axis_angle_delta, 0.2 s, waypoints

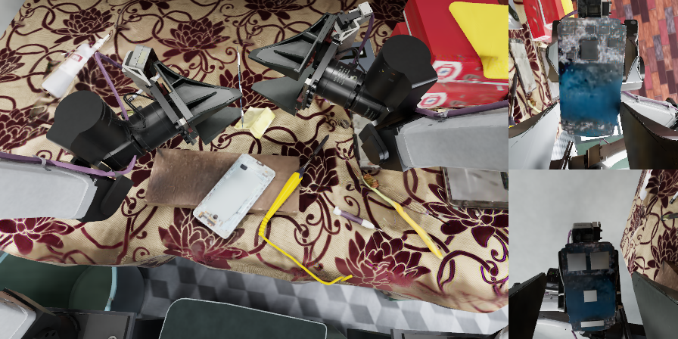R 388 18 205, 44 90 9, 20 0 -98, 86. L 335 59 193, 61 -79 9, -21 -5 98, 58. Camera 54 -1 558, 43 5 -90, 5 -100 -3

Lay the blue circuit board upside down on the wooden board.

right position: 0.1 -0.1 1.2; rotation: 0.43 -0.90 -0.09 1.6; gripper: 8.7
left position: 0.2 0.0 1.0; rotation: -0.24 -0.97 0.09 1.7; gripper: 1.7
